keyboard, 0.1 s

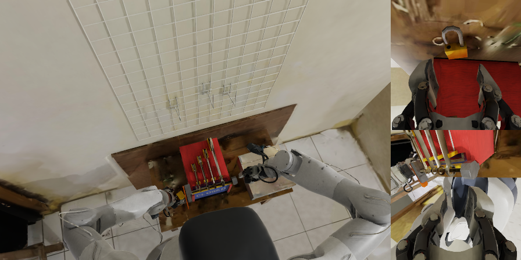R 195 1227 328, -59 80 2, 80 60 -5, 26. L -102 1423 281, 32 91 24, -50 -5 86, 62. Camera 1481, -1 91 41, 100 1 0

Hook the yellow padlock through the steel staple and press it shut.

R> x1 L> d3 f2 q1
